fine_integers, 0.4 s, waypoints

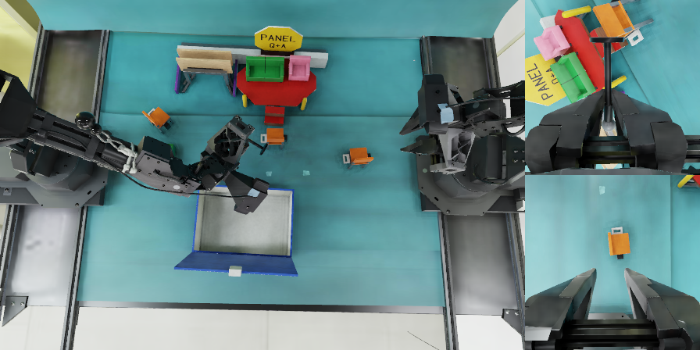R 16 -270 220, 2 48 -88, 100 -1 1, 27. L 44 45 135, 60 -40 -69, -51 47 -71, 4. Camera -205 1 869, 22 0 -97, 2 -100 0
1610,-26973,22044,-19565,-19361,-5110,2694,4361,4541,13547,-10880,23248,-9286,445

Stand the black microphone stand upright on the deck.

1654,-26939,22026,-19591,-19383,-5059,2746,12250,1615,16059,-3635,21135,-8348,0
